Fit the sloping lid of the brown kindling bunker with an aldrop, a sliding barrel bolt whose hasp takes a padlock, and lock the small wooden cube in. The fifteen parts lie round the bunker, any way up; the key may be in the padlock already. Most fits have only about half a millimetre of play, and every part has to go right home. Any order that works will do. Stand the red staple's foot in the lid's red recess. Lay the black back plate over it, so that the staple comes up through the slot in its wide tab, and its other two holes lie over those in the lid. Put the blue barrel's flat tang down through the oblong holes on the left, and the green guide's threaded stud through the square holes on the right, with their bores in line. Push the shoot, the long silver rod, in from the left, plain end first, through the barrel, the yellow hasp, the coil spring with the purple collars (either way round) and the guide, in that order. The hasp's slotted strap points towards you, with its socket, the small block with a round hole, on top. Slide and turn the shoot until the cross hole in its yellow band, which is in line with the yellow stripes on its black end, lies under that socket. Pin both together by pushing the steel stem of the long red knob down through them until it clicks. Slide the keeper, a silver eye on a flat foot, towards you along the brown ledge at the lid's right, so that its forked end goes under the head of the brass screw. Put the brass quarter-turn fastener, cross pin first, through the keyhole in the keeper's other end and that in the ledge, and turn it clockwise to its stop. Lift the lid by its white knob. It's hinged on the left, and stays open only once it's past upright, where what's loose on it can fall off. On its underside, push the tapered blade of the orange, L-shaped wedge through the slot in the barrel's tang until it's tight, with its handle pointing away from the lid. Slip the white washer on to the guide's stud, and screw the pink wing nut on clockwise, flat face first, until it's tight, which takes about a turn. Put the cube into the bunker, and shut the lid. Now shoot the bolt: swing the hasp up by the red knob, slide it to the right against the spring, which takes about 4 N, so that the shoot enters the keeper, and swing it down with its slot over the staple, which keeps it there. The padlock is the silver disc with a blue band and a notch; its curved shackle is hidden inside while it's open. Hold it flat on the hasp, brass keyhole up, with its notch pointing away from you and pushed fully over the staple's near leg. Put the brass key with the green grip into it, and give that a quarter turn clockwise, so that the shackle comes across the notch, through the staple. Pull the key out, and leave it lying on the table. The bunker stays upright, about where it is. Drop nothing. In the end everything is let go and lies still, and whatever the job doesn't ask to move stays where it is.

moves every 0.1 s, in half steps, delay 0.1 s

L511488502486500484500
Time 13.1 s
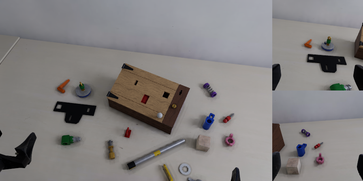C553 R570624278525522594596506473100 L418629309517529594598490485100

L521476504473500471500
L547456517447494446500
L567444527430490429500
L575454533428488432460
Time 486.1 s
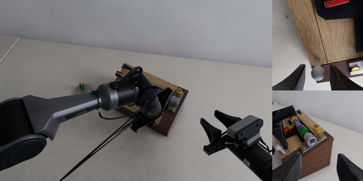C553 R551629321453524585588500548046 L516649331525595519569469565033

L488452492
L483438497505502497500
L478426501508506498500
L460430535534526505500
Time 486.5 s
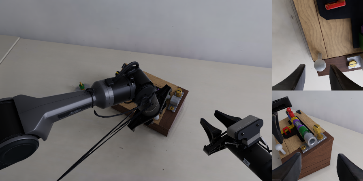C553 R551629321453524585588500548046 L513642330525595520570468564033

L447440569558548514500
L443450588574566523500
L444456594580572530500
L452456582577576535500
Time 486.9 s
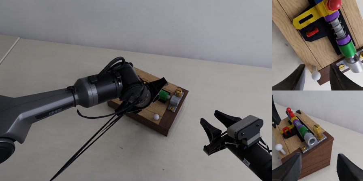C553 R551629321453524585588500548046 L506634340525587543588461527033

L457454568575578537500
L468456552572578538500
L475458538568578539500
L486470530557568535500
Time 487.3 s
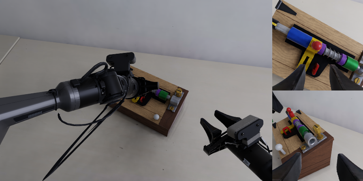C553 R551629321453524585588500548046 L500628350531573561595481474033

L495480524547558531500
L503496524528536518500
L509506525516520507500
L506508519506508501500
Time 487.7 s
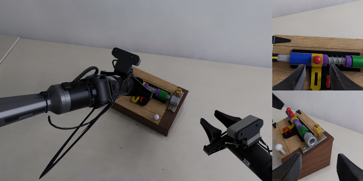C553 R551629321453524585588500548046 L500627353538565566586500450033

L503510512
L502502508
L501498506
L499498506
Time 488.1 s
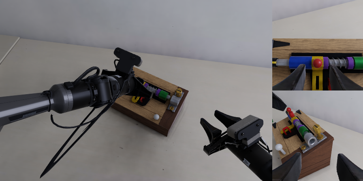C553 R551629321453524585588500548046 L501628354538565566586502449033

L499498506
L501498504
hold
hold
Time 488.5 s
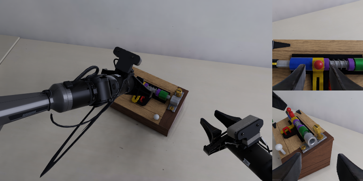C553 R551629321453524585588500548046 L501628355539564566586501448033

hold
hold
L504508509
L510518516
L513522522
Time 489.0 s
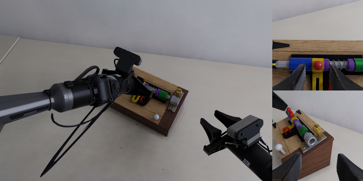C553 R551629321453524585588500548046 L501629356539564566586501449033

L513522524
L510512516
L506502509
L502496502502500498495
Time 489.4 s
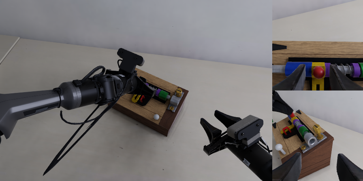C553 R551629321453524585588500548046 L503633359539564566586501449033

L502496500502500498495
L502496500502500500491
L500498500500500500491
L498500498500500500491
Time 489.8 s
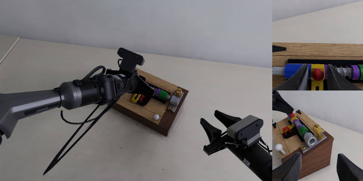C553 R551629321453524585588500548046 L503632359540564566586500449022

L500500498500500500491
L500500498500500500491
L500500498500500500493
L498500498500500500494
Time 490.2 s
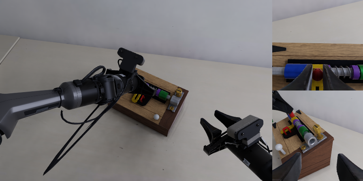C553 R551629321453524585588500548046 L503632359540564566586500449014

L498500498500500500495
L500500498500500500495
L500500498500500500505
hold
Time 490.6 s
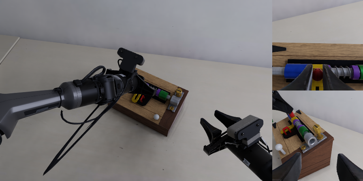C553 R551629321453524585588500548046 L503632359540564566586500449014

hold
hold
L504498507
L508494517
L516492527
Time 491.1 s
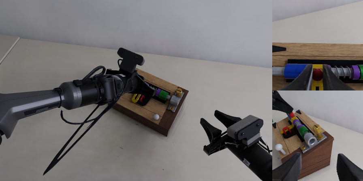C553 R551629321453524585588500548046 L503632359540564566586501448014

L520492537
L524498544
L526504546
L532508534
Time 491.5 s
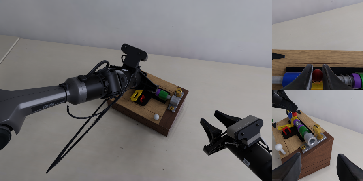C553 R551629321453524585588500548046 L506631364539564566586500449014

L537510521
L542508503
L545506490
L541500479
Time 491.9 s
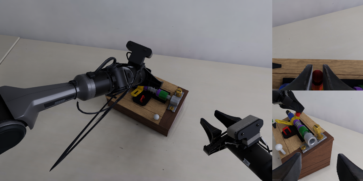C553 R551629321453524585588500548046 L509633367537564567587502450014

L541496471
L539496473501506496500
L534498476499506496500
L532498479499506494500
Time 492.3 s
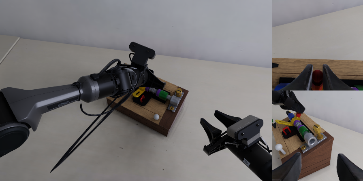C553 R551629321453524585588500548046 L510632365536564568587503451014

L531498481499504494500
L531498481499504494500
L531498481499504494500
L527498482499506496500
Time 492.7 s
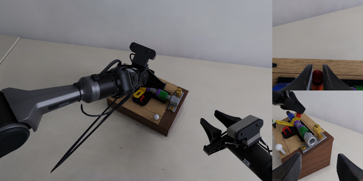C553 R551629321453524585588500548046 L511632365537564567587502450014

L520498488
L513498493
L509498494
L507498496
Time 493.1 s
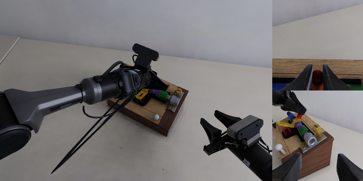C553 R551629321453524585588500548046 L513632364538564567586502449014

L505498497
L505498497
L505498497
L504500499
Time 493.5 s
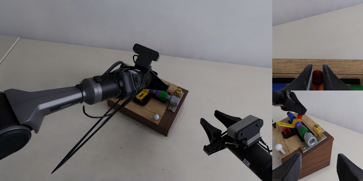C553 R551629321453524585588500548046 L513632363539564567586501449014

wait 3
L497498497
L494496491
L493496487
L490494484
L491496486
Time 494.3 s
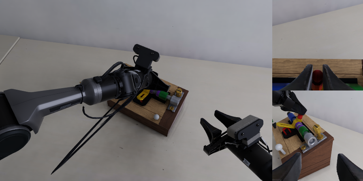C553 R551629321453524585588500548046 L514632363540563566586500449014

L492496490
L492498491
L492498491
L492498493
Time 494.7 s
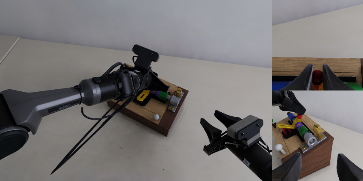C553 R551629321453524585588500548046 L513632362540563566586500449014

L492498493
L493500495
L495500497
L496500499
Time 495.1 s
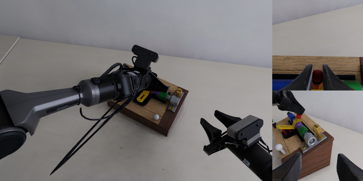C553 R551629321453524585588500548046 L513632361540563566586500449014

hold
hold
L490500492
L484500481
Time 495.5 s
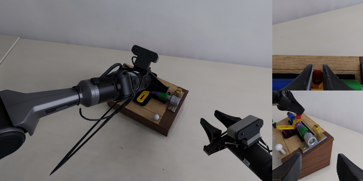C553 R551629321453524585588500548046 L513631361540563566586500449014

L480502476
L480506474
L483508479
L486508483
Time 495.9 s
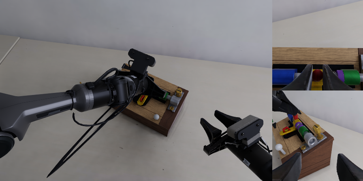C553 R551629321453524585588500548046 L510632356539564567586501449014

L492506490
L495504497
L498504498
L498504498
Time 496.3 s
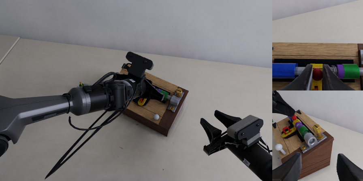C553 R551629321453524585588500548046 L509632355539563567586501449014

L498504498
L498504498
L498504498
hold
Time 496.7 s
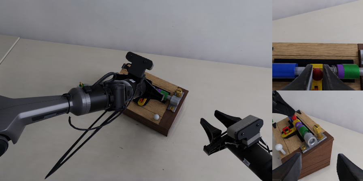C553 R551629321453524585588500548046 L509632355539563567586501449014

L498504498
L498504498
L498504498
L498504498
L498504498
L493502504498498500490
L488502509
L488502509498498502515
L488502509498498500515
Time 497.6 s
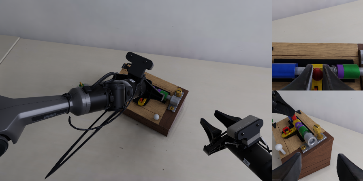C553 R551629321453524585588500548046 L509632355540563567586501448016

L488502509498496500511
L487502515
L485502517
L485500517
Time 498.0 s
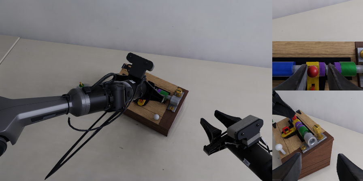C553 R551629321453524585588500548045 L509632354540564566585500448028

L485502516
L482492504
L479482490
L476478485
L476478483
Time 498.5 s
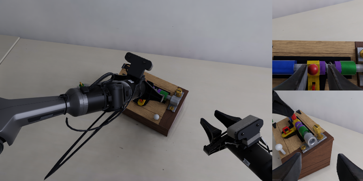C553 R551629321453524585588500548045 L508630352541563566586499448028

L467474480503500503500
L459468478
L433482531509502506500
L414498584516506507500
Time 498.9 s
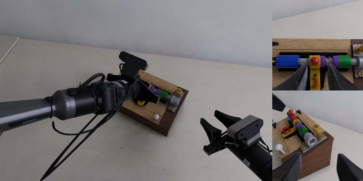C553 R551629321453524585588500548045 L504625349542562566585499447028

L391522620520510508540
L379534630521514510540
L372548611519520512535
L371564595515522513516
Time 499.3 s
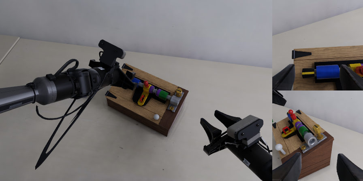C553 R551629321453524585588500548045 L486628368545556569581507442071

L363582568511522512506
L359592549506522509500
L357600520500520502500
L359604500495520497500
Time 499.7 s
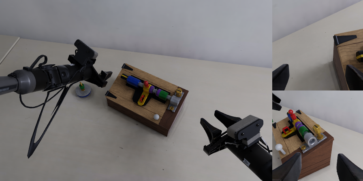C553 R551629321453524585588500548045 L463640377551554567574512434077

L367602473492520493500
L376598455491520488500
L403588449492516483500
L428578450494514481500
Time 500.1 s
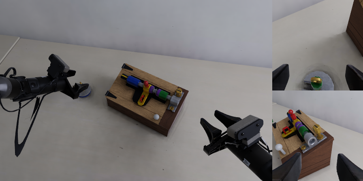C553 R551629321453524585588500548045 L442655373561553560568504427077

L467564470495510487500
L497554488497508495500
L507536496
L504522499
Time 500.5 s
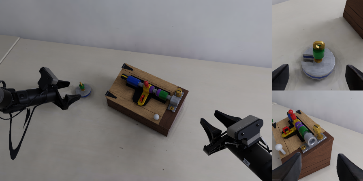C553 R551629321453524585588500548045 L440663369566551555565499424077

L499508504
L497506505
L497508505
L497506505
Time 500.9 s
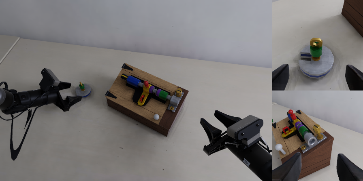C553 R551629321453524585588500548045 L440663369566551555564499424077

L497506503
L498502502
hold
hold
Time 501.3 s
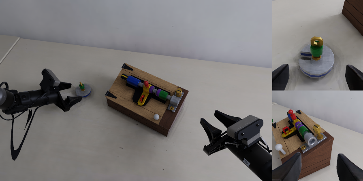C553 R551629321453524585588500548045 L440664369566551555564499424077

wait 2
L500504502500490500500
L505506505500482500500
L513512503498470500500
L518518500496464501500
L516516499496464501500
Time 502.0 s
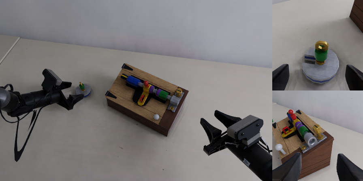C553 R551629321453524585588500548045 L442665371559549564574499433077

L510510500497468503500
L509512504497478503500
L512514508497486503500
L515516513498494502500
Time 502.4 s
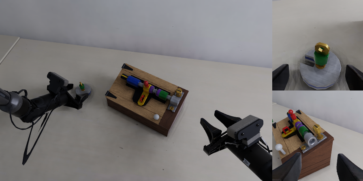C553 R551629321453524585588500548045 L443666373548550572584499445077

L518522517
L513518512
L509510504
L506506499497500503460
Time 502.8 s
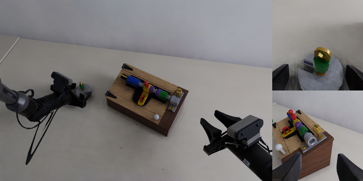C553 R551629321453524585588500548045 L445669375547550573584499446077

L503506497497502503460
L503504495498502502460
L503504495498500502460
L503504495498500502460
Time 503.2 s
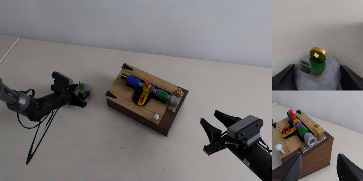C553 R551629321453524585588500548045 L445669376547550573584499446060

L503504495498502502460
L501504496
L501504496
L501504496
L499504496
L499504496
L500504498
L500504498
L500504498
